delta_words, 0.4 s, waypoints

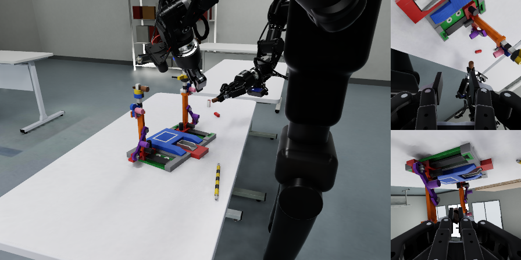R 99 329 1066, -74 38 -56, 56 -11 -82, 10. L 2 220 861, 19 77 61, -50 -46 74, 38. Camera 470, 0 40 92, 100 0 0

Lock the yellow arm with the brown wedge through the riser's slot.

R left 5 near 23 tipnear 7 cw 4 tipleft 3 close 10 L right 14 down 23 away 43 tipaway 1 cw 8 tipright 1 open 1
